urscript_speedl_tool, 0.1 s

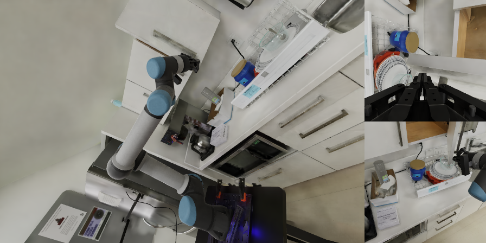R 57 54 810, 37 50 78, 23 -86 45, 1. Camera 551, -31 16 94, 45 89 0

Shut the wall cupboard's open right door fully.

speedl(in_tool([0.047, 0.018, 0.031, -0.01, -0.05, -0.02]), a=5)
rq_move(255)
